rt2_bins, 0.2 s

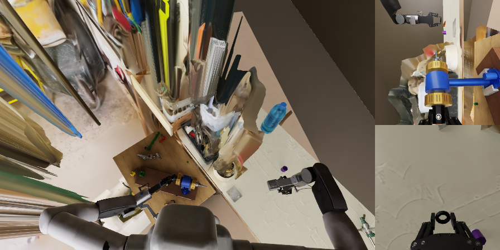R 307 -460 63, -1 15 -99, 98 19 2, 31. L 318 87 99, 58 -81 -1, -1 1 -100, 24. Camera 37 12 1202, 47 2 -88, 5 -100 1

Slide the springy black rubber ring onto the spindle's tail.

0 123 135 131 138 128 125 255 128 128 128 128 128 128 255
